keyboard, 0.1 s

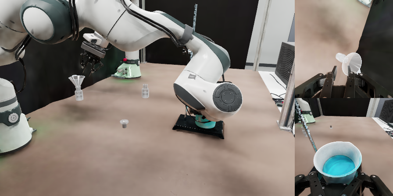R 240 346 720, 15 53 84, 98 1 -18, 84. L -345 261 1082, -48 88 -2, -87 -48 -2, 34. Camera 430, 0 36 93, 100 0 0

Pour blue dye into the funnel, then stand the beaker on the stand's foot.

R> d1 f6 w7 x40
